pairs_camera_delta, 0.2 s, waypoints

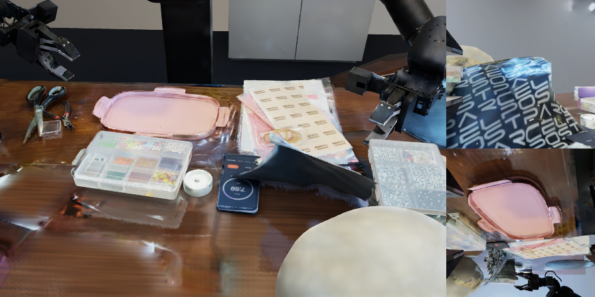R -349 -188 991, 83 56 5, 43 -57 -70, 60. L 281 -32 801, -63 49 -60, 0 77 64, 47. Camera 613, 0 -77 -64

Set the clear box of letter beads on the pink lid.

R: position x=+0 y=-1 z=+0 rotation rx=+0.1 ry=-0.1 rz=+0.0 grip=+1 | L: position x=-1 y=+1 z=-2 rotation rx=-0.2 ry=-0.1 rz=+0.0 grip=-1
